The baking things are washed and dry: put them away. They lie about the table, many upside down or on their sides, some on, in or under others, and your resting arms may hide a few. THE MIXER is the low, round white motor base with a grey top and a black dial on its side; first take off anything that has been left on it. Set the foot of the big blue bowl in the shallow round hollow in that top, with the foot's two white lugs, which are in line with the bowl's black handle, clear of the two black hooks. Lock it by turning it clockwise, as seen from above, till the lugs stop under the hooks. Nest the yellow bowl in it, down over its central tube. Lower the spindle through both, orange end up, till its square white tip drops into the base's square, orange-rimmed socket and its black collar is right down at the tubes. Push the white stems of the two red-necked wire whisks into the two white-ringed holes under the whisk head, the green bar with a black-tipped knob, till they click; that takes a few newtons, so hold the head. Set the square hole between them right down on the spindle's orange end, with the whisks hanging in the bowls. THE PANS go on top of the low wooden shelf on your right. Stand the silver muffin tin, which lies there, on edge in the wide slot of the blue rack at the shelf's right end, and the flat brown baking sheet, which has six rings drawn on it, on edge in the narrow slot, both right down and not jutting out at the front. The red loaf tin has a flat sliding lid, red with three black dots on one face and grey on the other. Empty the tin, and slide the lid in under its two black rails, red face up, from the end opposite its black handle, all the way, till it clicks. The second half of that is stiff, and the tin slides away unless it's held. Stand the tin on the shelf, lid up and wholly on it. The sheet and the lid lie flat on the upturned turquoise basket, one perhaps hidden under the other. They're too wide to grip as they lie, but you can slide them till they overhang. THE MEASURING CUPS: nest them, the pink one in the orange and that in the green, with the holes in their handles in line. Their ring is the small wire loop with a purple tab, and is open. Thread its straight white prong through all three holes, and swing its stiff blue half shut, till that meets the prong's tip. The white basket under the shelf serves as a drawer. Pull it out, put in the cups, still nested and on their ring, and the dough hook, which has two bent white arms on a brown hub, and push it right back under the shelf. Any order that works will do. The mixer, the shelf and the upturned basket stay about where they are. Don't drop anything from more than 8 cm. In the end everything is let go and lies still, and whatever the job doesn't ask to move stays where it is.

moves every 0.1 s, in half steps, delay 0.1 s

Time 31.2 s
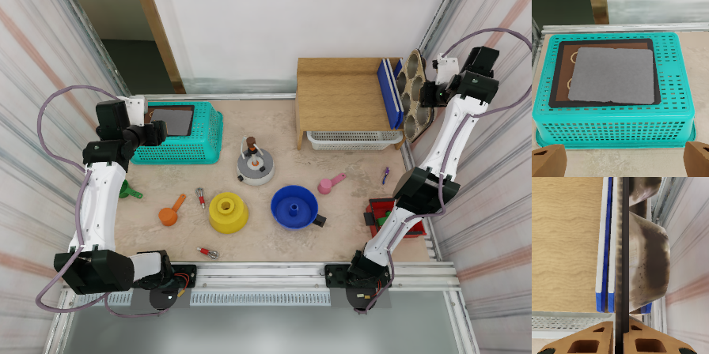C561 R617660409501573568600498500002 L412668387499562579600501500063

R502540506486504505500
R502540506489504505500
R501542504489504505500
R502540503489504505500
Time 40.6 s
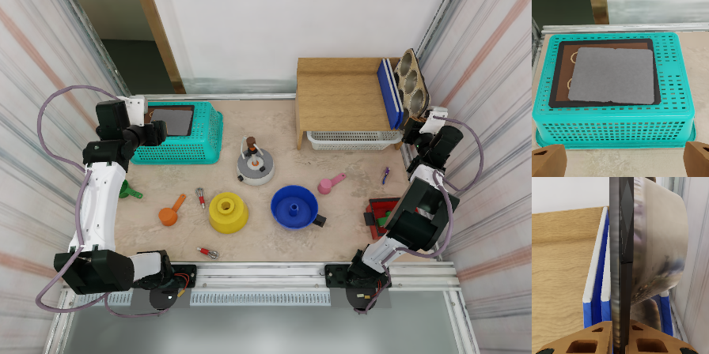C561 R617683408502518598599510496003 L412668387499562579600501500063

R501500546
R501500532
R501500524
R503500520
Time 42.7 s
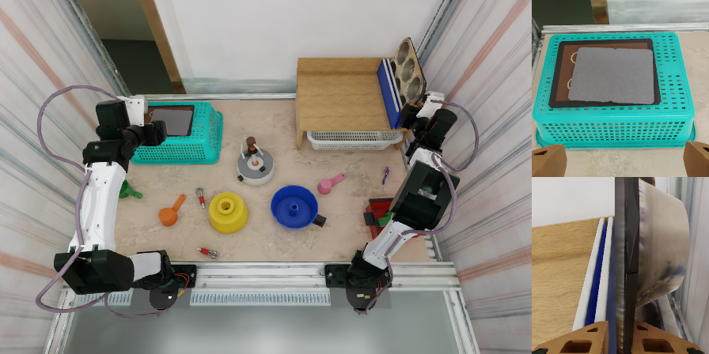C561 R619683422501517599599516496015 L412668387499562579600501500063

R502508493
R502510493
R501510494
R501510494498496494500
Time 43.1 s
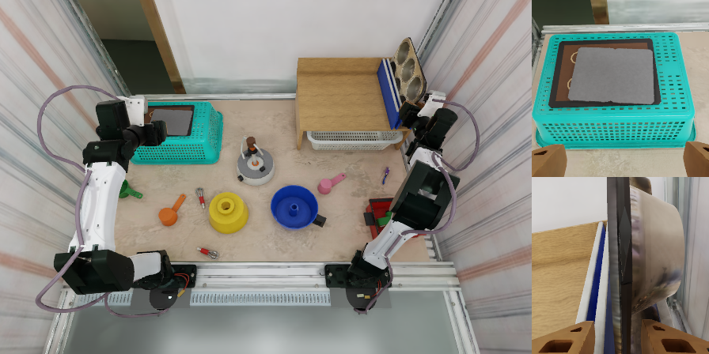C561 R619682422502516599598518495023 L412668387499562579600501500063

R501512494498496494500
R501512494498496494500
R502512493
R499512496
R496512495
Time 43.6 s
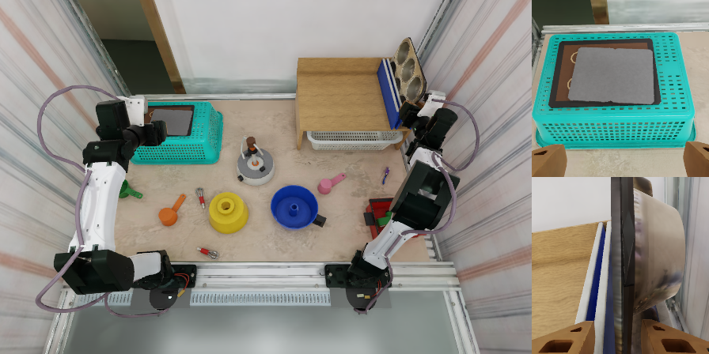C561 R619682422502516599599516496023 L412668387499562579600501500063

R498512497
R499512496
R499512496
R502508496
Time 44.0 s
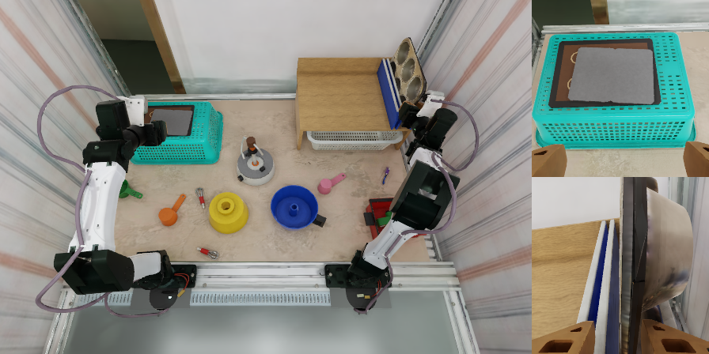C561 R618682422500516599599515497023 L412668387499562579600501500063

R502504499
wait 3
R501498487 L505508494502504499500
R501496474 L512514486502510499500
R500492453 L524526472502520499500
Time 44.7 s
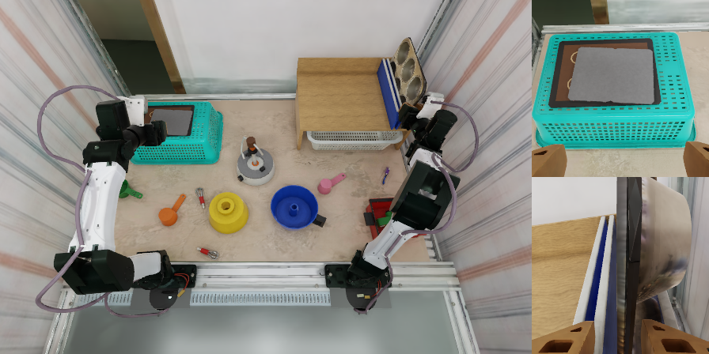C561 R619684421500518598599515497023 L412669387499562579600501500063

R497474438 L534528462503528498500
R476458423505496496500 L541526455508536497500
R458448419510490493500 L546526454510540497500
R450446428511486492500 L545526460510540497500
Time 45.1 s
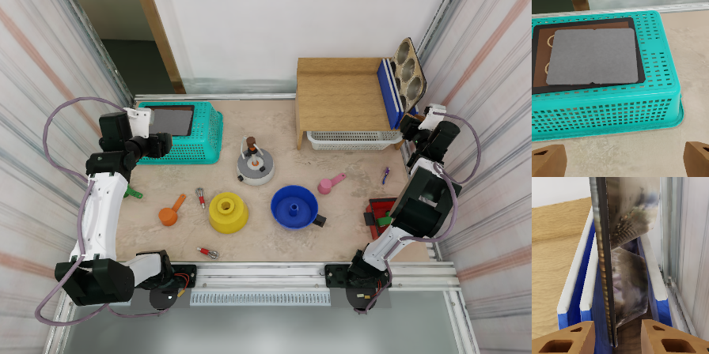C561 R619688412501521598598518496023 L416675381509563577599499489063

R433456440510482490500 L546524464510540497504
R423464450510480490500 L544522465512538499500
R410468452512476489500 L544524463512540499500
R428466463512480489500 L538516470510532497500
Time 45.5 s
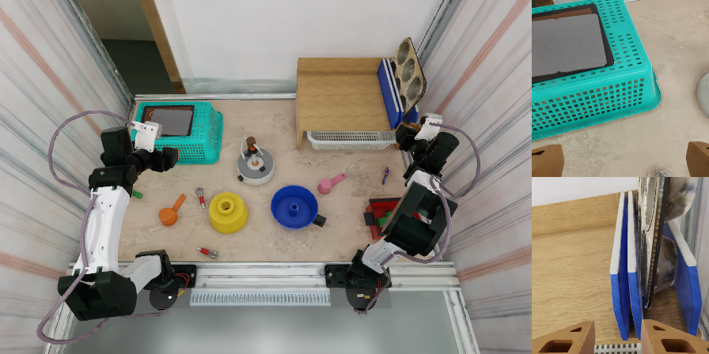C561 R611686402494519598599517502023 L421681374523562575596498473066

R421464466512478489500 L536516471510532497500
R417464464512476489500 L538520467510534497500
R404468456512474489500 L542528459509536499500
R422468465512478489500 L535520467509530499500
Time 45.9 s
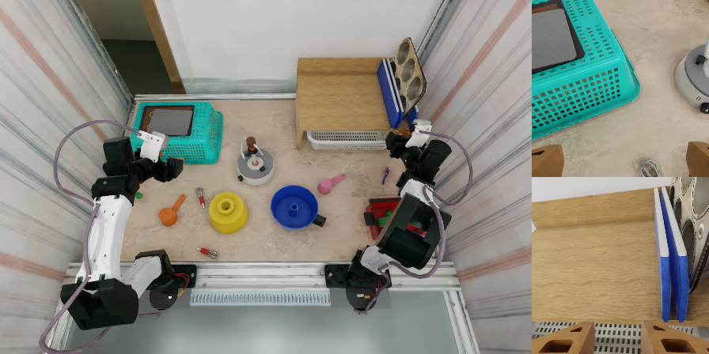C561 R599686395484517597598514514023 L426686369535560572591497458066

R424472464512478489500 L538518467508532497506
R422476461510478490500 L538522464508534497506
R407480454510476490500 L543530456508536497500
R423476462510480490500 L536524464508530497500
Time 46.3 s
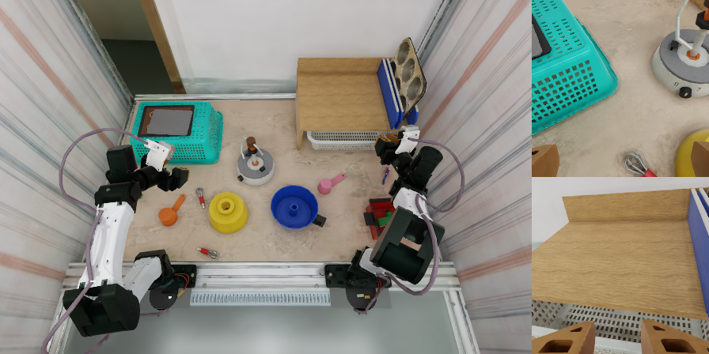C561 R588685390475515596597510524023 L431691364545559567585497447071

R424480461509480491500 L537522463508532497500
R423486460507480492500 L539524462509534496500
R410492452505476494500 L544532455506538495500
R427492462504480495500 L536526461506532495500
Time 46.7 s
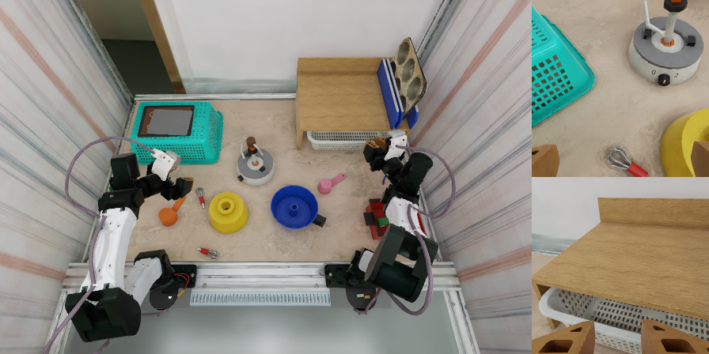C561 R578684385467513594594506532023 L435694360552558563578497438071

R429498460501480494500 L539522462506532495505
R426504457499480496500 L543526456506534495505
R412508448499478496500 L547534449505538494500
R431506456498482497500 L540526456505532494500
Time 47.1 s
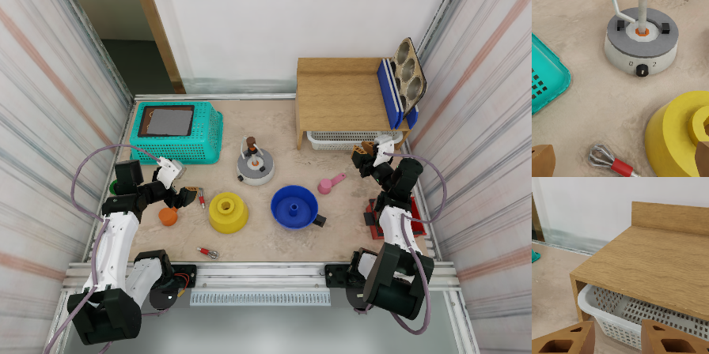C561 R565683379456510589590501544023 L439700355561556556569498427075

R433506460498484497505 L540524456505532494500
R432510458496484495505 L541524455505534494500
R420516452496482495500 L545528450505538494500
R442512461496488495500 L538524457504532492500
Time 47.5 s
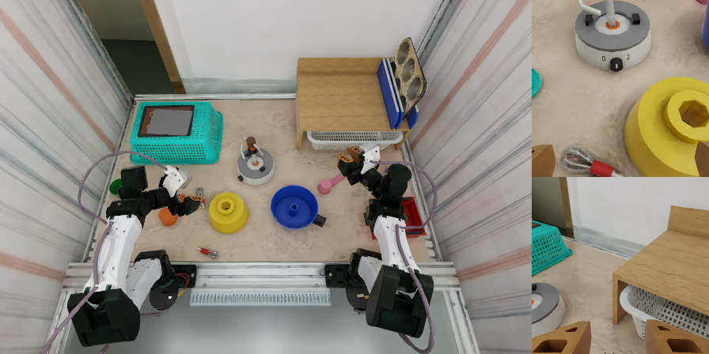C561 R555683373447510584584498554027 L442703351567555550560499420075

R447514465495490496500 L535522460502528493500
R444516464494490495500 L533522461502528493500
R428518456495486494500 L536524458501528492500
R447514465495492494500 L530520463501524492500
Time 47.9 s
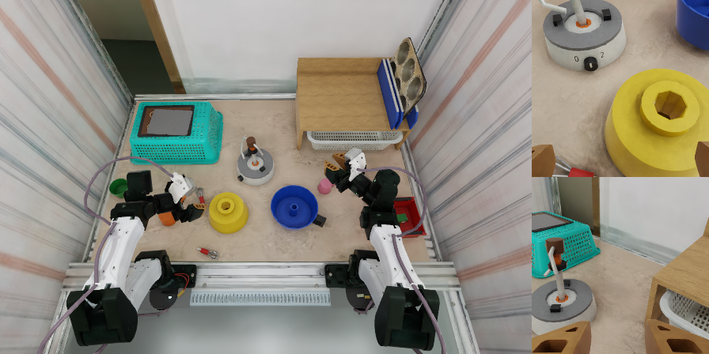C561 R543683367438510578578495563027 L446707347572554543551500414075

R451516467495494494500 L525516467500522493505
R450518465495494494500 L525514469500520493505
R438518459497490492500 L526516468500520493500
R446516463497492492500 L522516469497518492500
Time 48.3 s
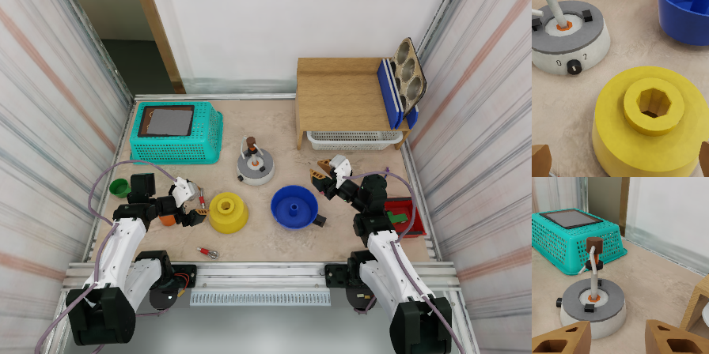C561 R530684359429511569569493572027 L449709344576553538544502410080

R457514472498496494500 L518514474497514492500
R469514478498500494500 L515508477497512492500
R477512482498502494500 L515508477495510494500
R490506490499506496500 L513508478494510492500
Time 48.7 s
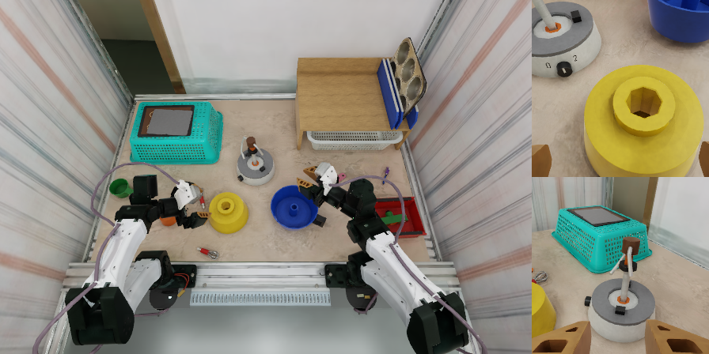C561 R522685355425513565564491576027 L450710343577553537541503409080

R494504492499506496500 L512508479494510492500
R494502492499504496500 L512508479494508492500
R492504489 L510508480494508492500
R492502489500502497500 L508506484494506495500
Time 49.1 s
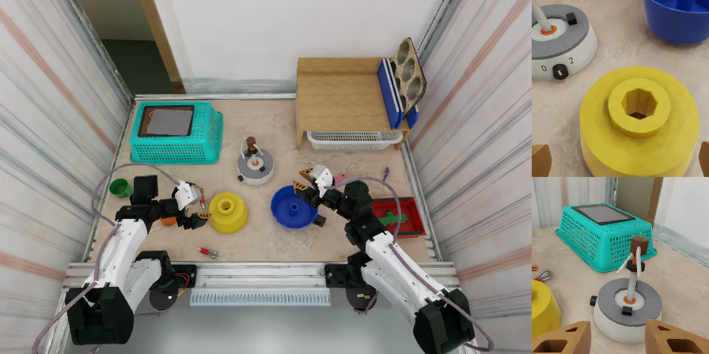C561 R519686354424514564563490577027 L451710342578552535539502408080

R490502490500500497500 L507504490495504496500
R493502490 L504502492
R491502491 L502502493
R495502494 L501504494
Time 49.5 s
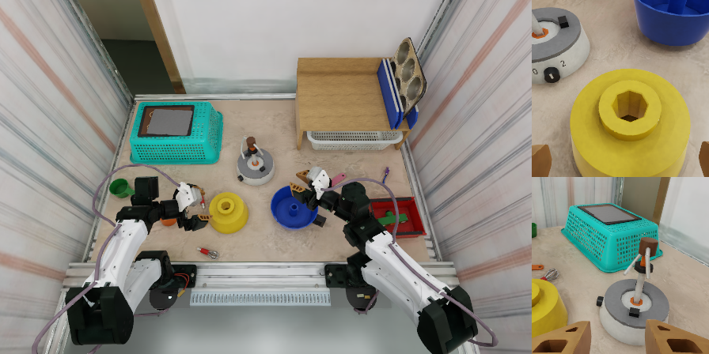C561 R517686352423514562561490578027 L451710341580550533538501407080

L499504496
R506502501 L499504496
R504500499 L500504497
R504502499
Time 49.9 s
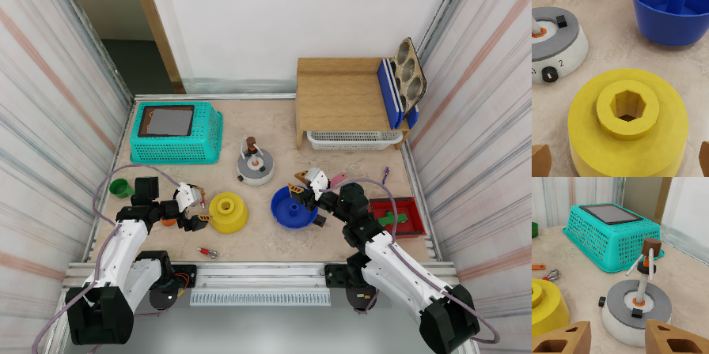C561 R517686352423514562562489578027 L452710341580551533538501407080

R503500498
R503500498
hold
hold
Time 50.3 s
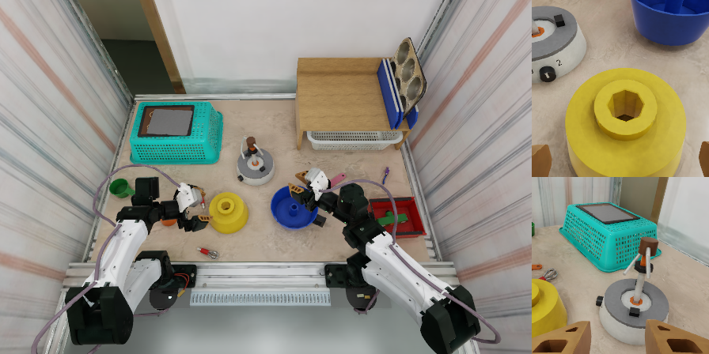C561 R517686352424514564563489577027 L452710341580551532537500407080

hold
hold
hold
hold
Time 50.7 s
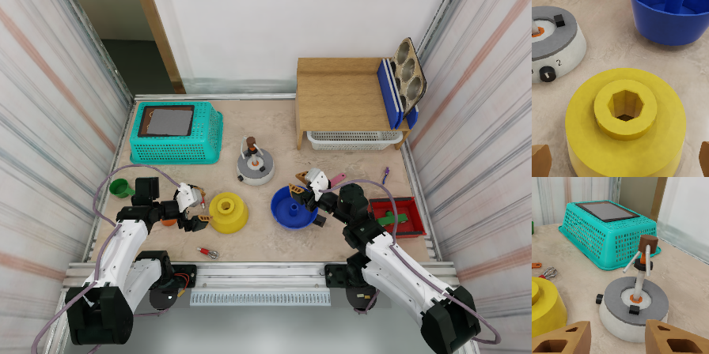C561 R517686352425515564563489577027 L452710341580551532537500407080

hold
L515520507
L530538510501502502500
L528532514
L525520534510494503500
L526506546514492502500
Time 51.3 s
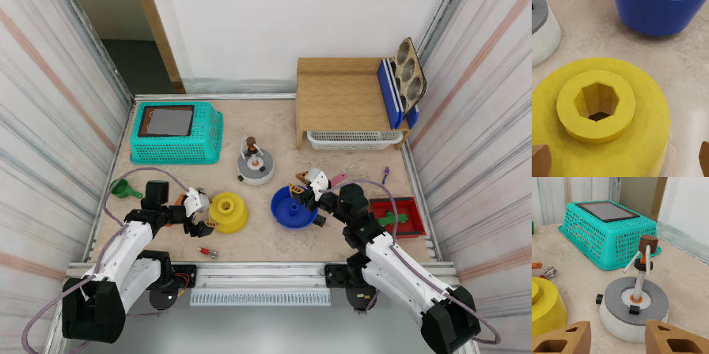C561 R517686352425515564563489577027 L456717338581553525534494406080

L530506545516492501500
L525502544516492501500
L517496544517490500500
L514492542516492498500
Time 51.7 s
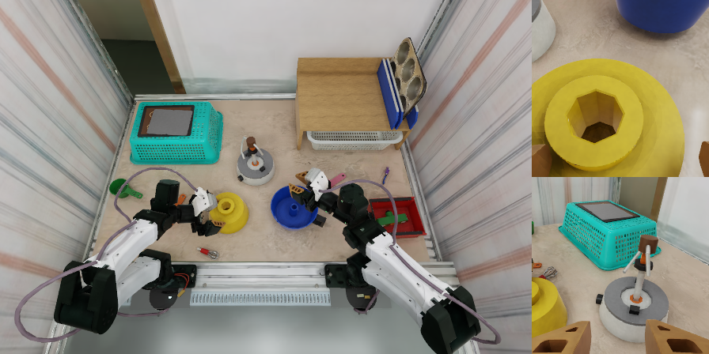C561 R517686352425515564563489577027 L461721340580554525534493406080

L514492537514492499500
L513494535514494499500
L514498529513494501500
L512500531512494499500
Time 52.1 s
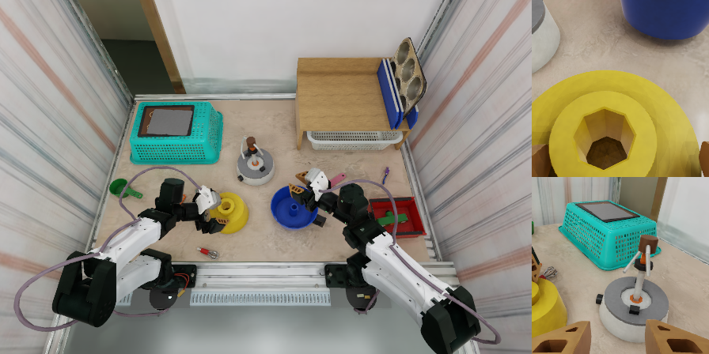C561 R517686352425515564563489577027 L463722342581553527534495406080

L509500526510494500500
L502500523508492501500
L499500518507492502500
L497500517507494502460
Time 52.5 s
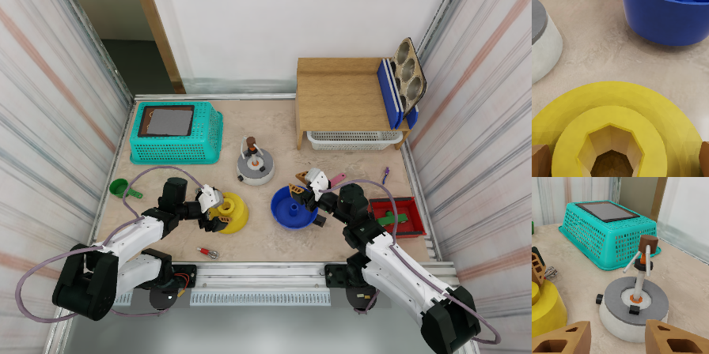C561 R517686352425515564563489577027 L465722344581552528534497406080

L496500515507494502460
L497500512506496501460
L497500512506496501460
L497500512504496502460
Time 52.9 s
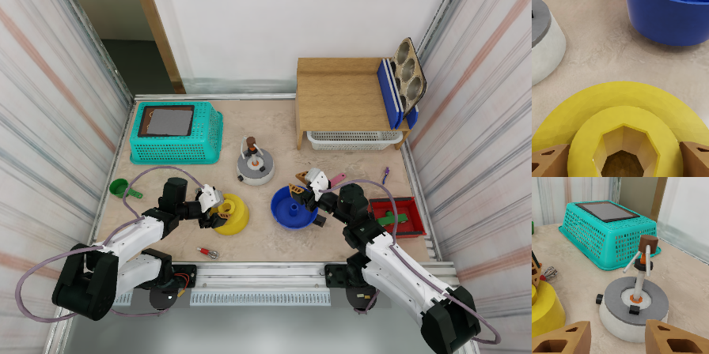C561 R517686352425515564563489577027 L465722344580552529535497406056

L497500510504496502460
L496500508
L496500505
L498498504
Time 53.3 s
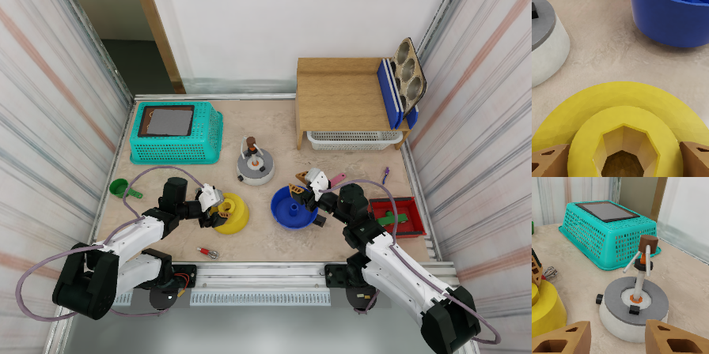C561 R517686352425515564563489577027 L465722345580552530536498407056

hold
R479502518 L500486503
R457506536 L500474503
R452502543 L500452503
R461490546 L501432504500500500490
R481460531513504508500 L507426510486496498490
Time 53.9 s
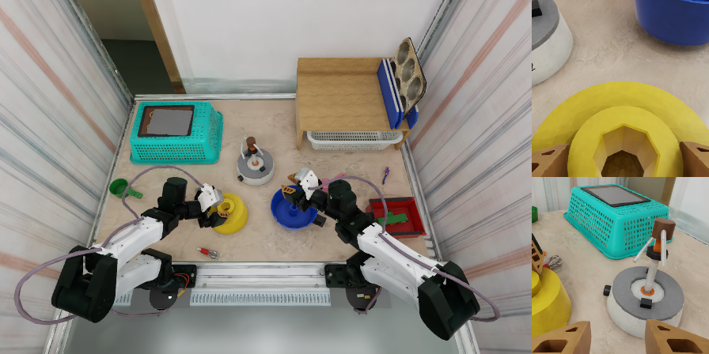C561 R511694354424522561561491579027 L464721345578554531538498408056

R489442523517504513500 L518424514472492493490
R495456516511502509500 L522436513460488490490
R497468512509502506500 L524452509450486489490
R497474512506502505500 L525462507446484487490
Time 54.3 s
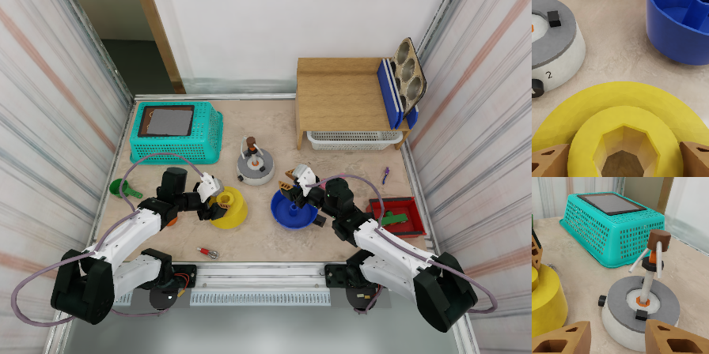C561 R510691356424518562561489578027 L465714348576558530544488411056

R497474512506502505500 L525462507445484486490
R497478510505502504500 L526456508447484485490
R499486506 L527454510447484485490
R501496504 L529450509447484485490
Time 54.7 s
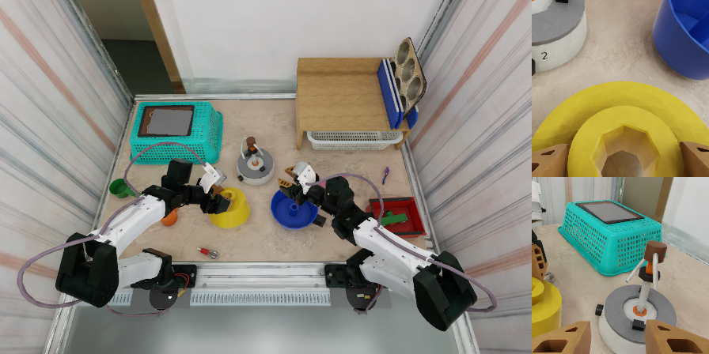C561 R509687358424515563562488578027 L467714351573564522554464424056

L531450505445484483490
L532450504444484481490
L533452501443486480490
L533450498443486480490
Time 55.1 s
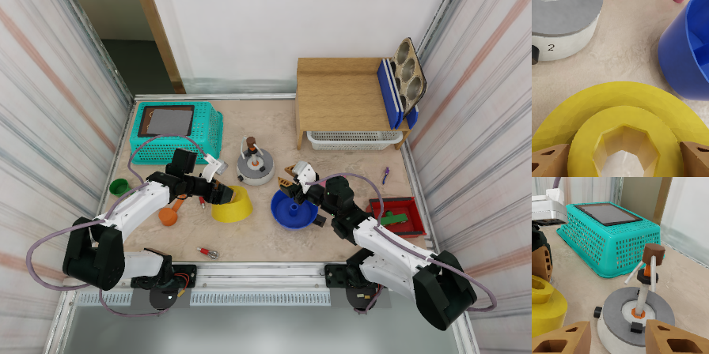C561 R509688358424515563562488577027 L468713354572567517561449440056

L535448497442486478490
L533446498442486478490
L533446498439486478490
L533446498439484478490
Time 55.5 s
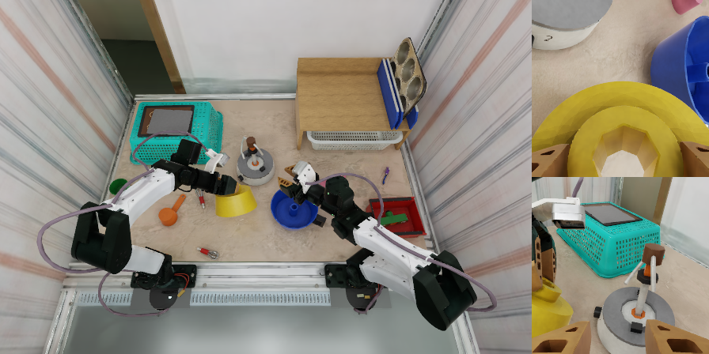C561 R509688358424515563562488577027 L471711357573568507565434463056

L534446495439484478490
L532446494439484478490
L532444496437484479490
L532444496436482477490
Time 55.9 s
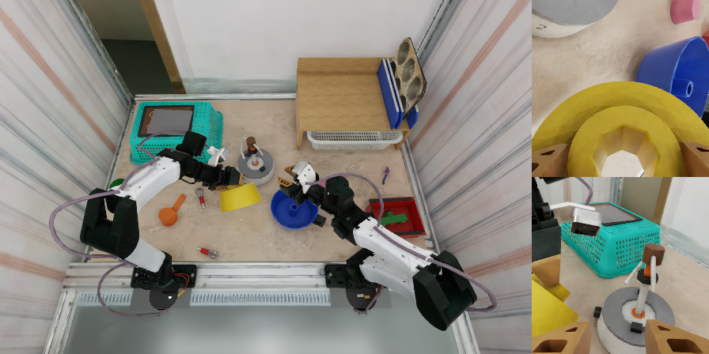C561 R509688358424515563562488577027 L474709359574567499566427484056

L530444498436482477490
L529444496436482477490
L529442499435480478490
L527440500435480478490
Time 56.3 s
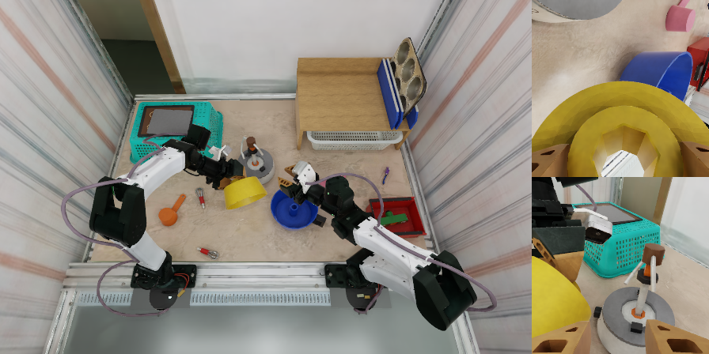C561 R509688358424515563562488577027 L477708361576564492565424510056

L526440501433480477490
L524442499436480477490
L522442496439482478490
L521444492449486478490
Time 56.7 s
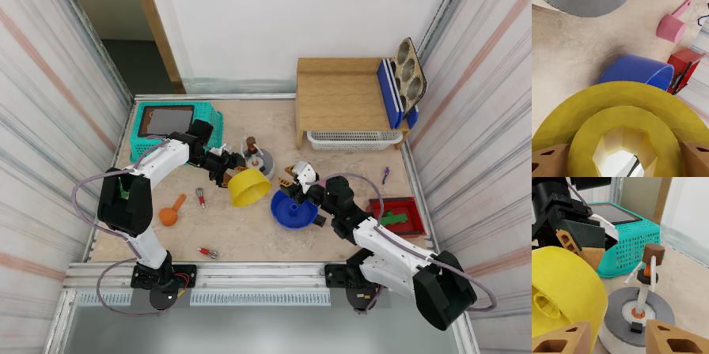C561 R509688358424515563562488577027 L479706364579559486560428534056

L521442495452488478490
L519442496453488480490
L519444499457490479490
L516444495460490480490
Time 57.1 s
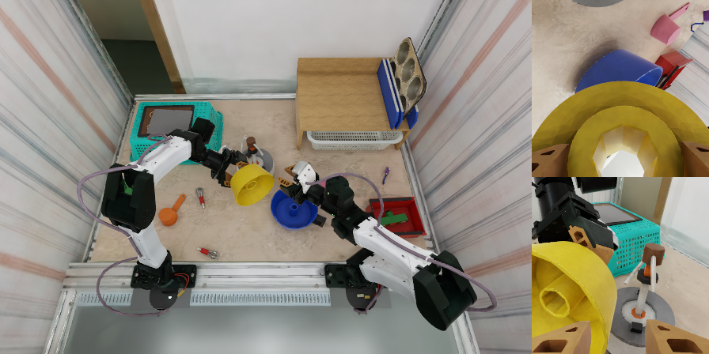C561 R509688358424515563562488577027 L481705365582555483556433549056

L514446492466494480490
L512448493470496480490
L512450493476498481490
L510452490479498481490
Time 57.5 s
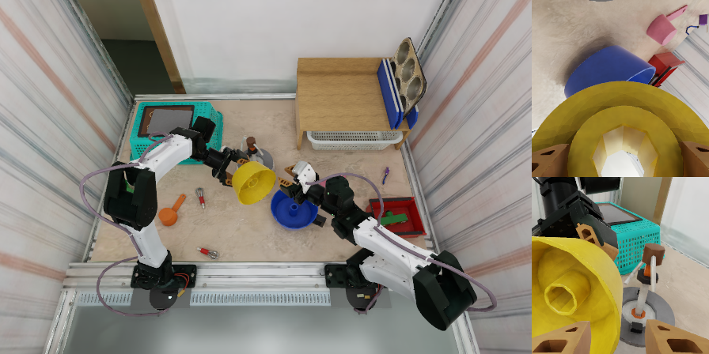C561 R509688358424515563562488577027 L482704366583553482553437557056

L510450490481500481490
L510450490484500482490
L509456491485500483490
L506468488488502487490
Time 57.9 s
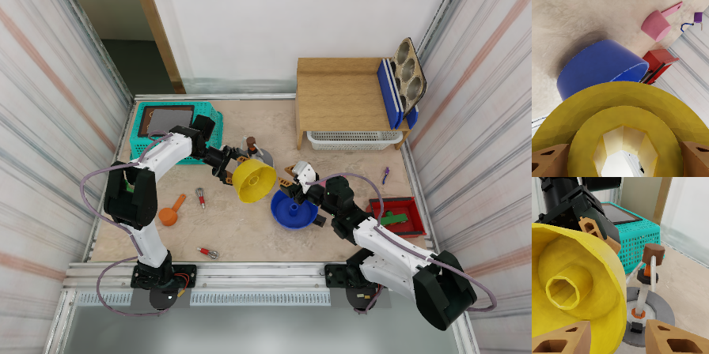C561 R509688358424515563562488577027 L482701366584550481550438560056

L505478489490502490490
L504486492494502492490
L504492495496502495490
hold
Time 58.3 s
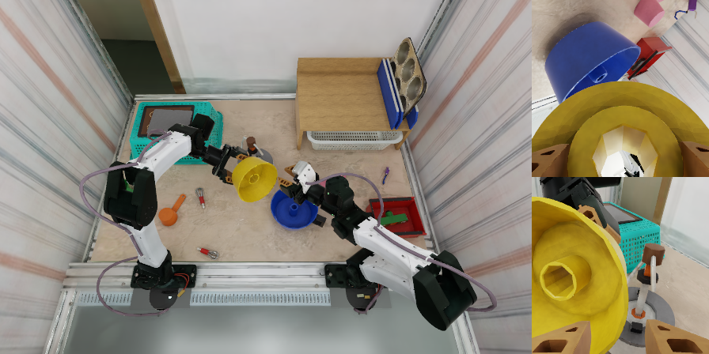C561 R509688358424515563562488577027 L483698365587545478548438563056

hold
hold
L500504503
hold
hold
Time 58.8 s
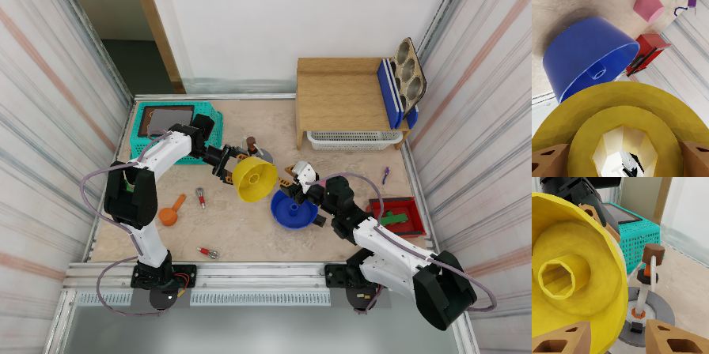C561 R509688358424515563562488577027 L483698365587544478547439563056

hold
hold
R487506512500500503500
R475510523501502504500
R470508530503504508500
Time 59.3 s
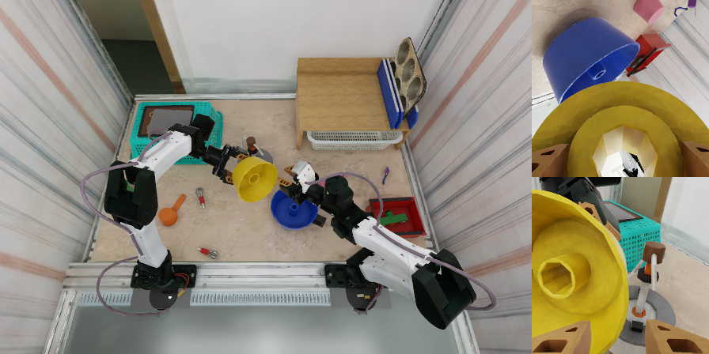C561 R509689359424517563562489578027 L483698365587544478547439563056

R472492523508504511500
R475468521514502512500
R480462520514502512500
R480466517513502511500
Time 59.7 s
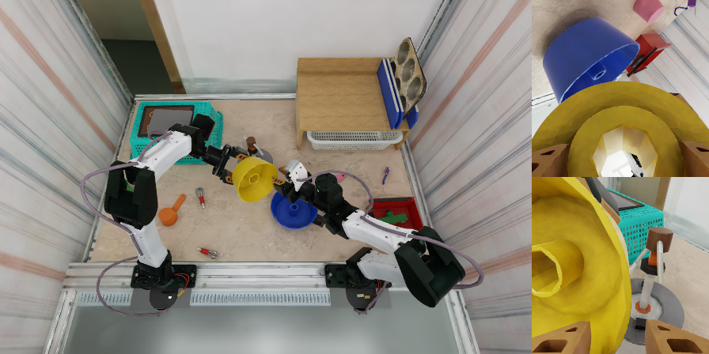C561 R505694362425518564563491577027 L483698365587544478548438563056

R482474513510500510500
R481482511508500507500
R482482513508500507500
R483480510508500507500
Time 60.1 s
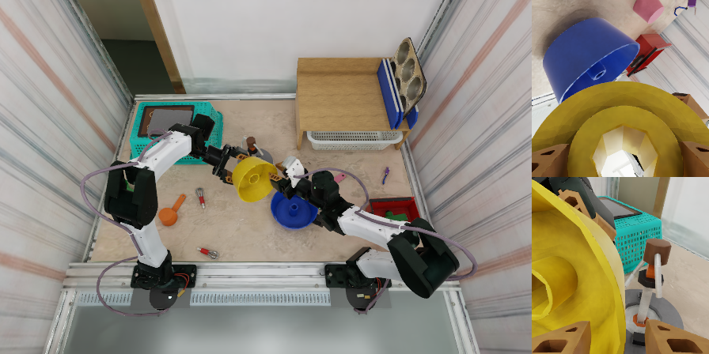C561 R502693365425516564564491577027 L483698365587544478548438563056

R489480505508500507500
R493482500508500507500
R494482499508500504473
R494484499506500505473
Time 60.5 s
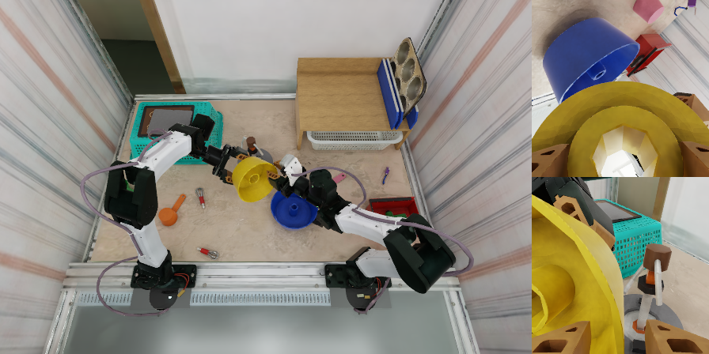C561 R501692366425515564564491576019 L483698365587544478548438563056

R496486498505500504490
R495490496509496499500 L498504497
R494494495510496497500 L498506494
R495494494510494497500 L498506494
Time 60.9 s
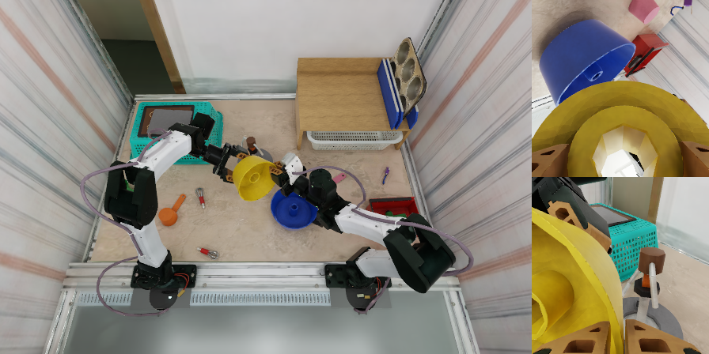C561 R501691367427514566566494575005 L483697366587544478547436561056

R495494494510496497497 L498506494
R495494494508496497497 L498506494494498502490
R495494494508496497497 L500506493494498502490
R497494492508494497497 L500506493494498502490
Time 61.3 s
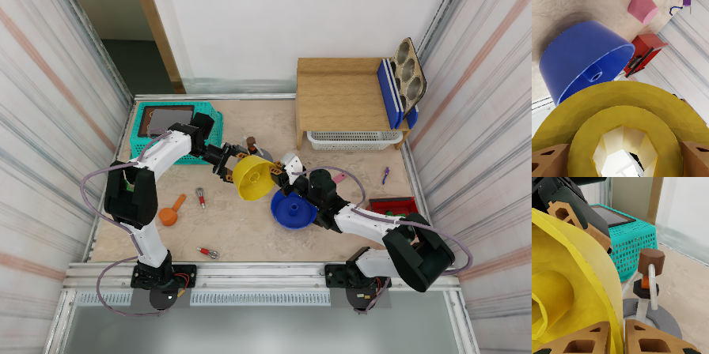C561 R501691367427513567566493574005 L483697366587544479547436560056

R495496494506494498497 L499506491494498502490
R495496494506494498497 L499506491492498503490
R497496492504494499497 L499506491492498503490
R497496492504494499497 L497506492492498503490
